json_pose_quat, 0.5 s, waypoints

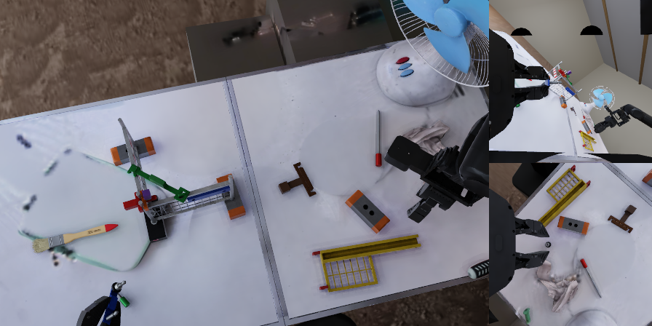R 295 -425 51, 0 0 -100, 62 -78 -1, 39. L 298 235 133, 75 -66 -10, -57 -56 -60, 14. Camera 150 21 1112, 32 -11 -94, -33 -94 0
{"right": {"position": [0.295, -0.425, 0.051], "rotation": [0.003, -0.944, -0.329, 0.001], "gripper": 0.039}, "left": {"position": [0.298, 0.235, 0.133], "rotation": [0.025, 0.576, -0.468, 0.670], "gripper": 0.014}}

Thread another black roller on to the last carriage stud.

{"right": {"position": [0.296, -0.427, 0.013], "rotation": [0.002, -0.944, -0.329, 0.001], "gripper": 0.040}, "left": {"gripper": 0.000}}
